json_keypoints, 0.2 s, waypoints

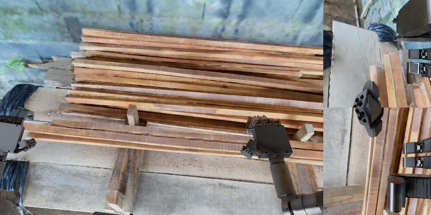R 426 -236 217, 8 13 -99, -91 42 -2, 59, tips -59 -58 142, -74 -125 141, -51 -145 140, -6 -90 63. L 405 652 144, 31 0 -95, 86 42 29, 79, tips -58 69 138, -74 157 130, -53 183 130, -11 105 32. Camera 48 53 1041, 51 6 -86, 12 -99 0
{"right": {"points": [415.6, -251.1, 336.1, 461.5, -252.6, 218.4, 389.8, -219.6, 216.5], "thumb": [-58.7, -58.0, 141.7], "index": [-74.2, -124.9, 140.8], "middle": [-51.0, -144.8, 139.6], "ring": [-5.6, -89.7, 63.1]}, "left": {"points": [367.2, 651.5, 257.8, 447.4, 673.0, 158.1, 362.4, 631.1, 129.7], "thumb": [-58.1, 68.9, 138.0], "index": [-74.4, 156.6, 129.9], "middle": [-52.9, 183.3, 129.7], "ring": [-11.2, 104.8, 32.1]}}

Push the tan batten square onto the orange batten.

{"right": {"points": [415.7, -251.1, 336.2, 463.1, -253.5, 218.6, 388.5, -219.1, 216.5], "thumb": [-58.7, -58.7, 141.3], "index": [-74.1, -124.6, 140.7], "middle": [-50.8, -144.4, 139.4], "ring": [-5.6, -90.0, 63.9]}, "left": {"points": [364.2, 651.6, 249.1, 447.3, 673.6, 151.2, 360.4, 630.5, 120.5], "thumb": [-58.1, 69.1, 137.9], "index": [-74.3, 156.4, 129.9], "middle": [-52.8, 183.1, 129.8], "ring": [-11.1, 104.8, 32.3]}}
